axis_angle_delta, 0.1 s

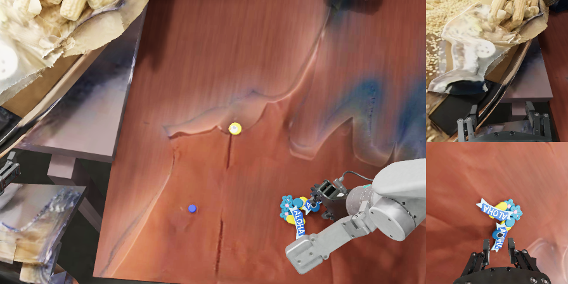R 326 -195 45, 24 23 -94, 81 49 33, 27. L 464 314 201, 78 -23 -57, -29 -96 -1, 70. Camera 119 36 1151, 30 -6 -95, -19 -98 0

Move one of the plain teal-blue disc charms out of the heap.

right position: 0.4 -0.1 -1.2; rotation: 0.24 -0.11 -0.96 0.2; gripper: 2.8
